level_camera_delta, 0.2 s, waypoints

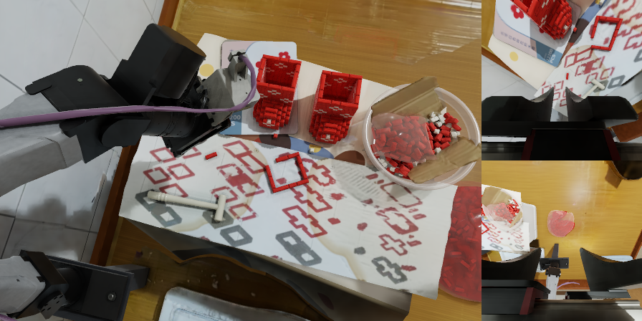R 518 319 43, 12 88 46, 98 -2 -20, 87. L -119 533 193, 37 89 26, 40 10 -91, 25. Camera 639, -9 96 25, 100 9 0

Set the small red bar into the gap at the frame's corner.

L510509497500508499499
